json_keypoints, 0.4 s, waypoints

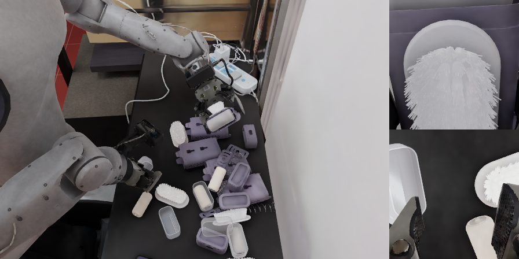R 227 -12 66, 41 38 -83, 67 -74 -1, 54. L 431 57 174, 31 -92 -25, -85 -15 -50, 85. Camera 314 -449 753, 5 64 -76, 100 -8 0
{"right": {"points": [177.7, -58.3, 165.5, 202.1, 14.9, 66.4, 251.7, -39.8, 65.8]}, "left": {"points": [393.7, 167.4, 203.4, 386.1, 49.3, 147.4, 475.5, 65.1, 199.9]}}

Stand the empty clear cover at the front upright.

{"right": {"points": [226.5, -145.7, 169.8, 261.5, -74.6, 63.7, 297.4, -180.4, 63.5]}, "left": {"points": [393.5, 167.3, 203.3, 403.1, 52.3, 157.3, 458.3, 62.1, 189.9]}}
